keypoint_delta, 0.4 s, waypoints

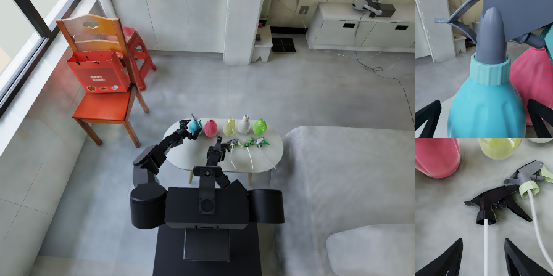R 59 1196 604, 17 78 60, 96 0 -27, 47. L -89 1179 787, 68 12 72, 73 -2 -69, 99. Camera 1261, -1 86 50, 100 1 0

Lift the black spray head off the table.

R500500500496499502505499500 L499499502504499495498499502
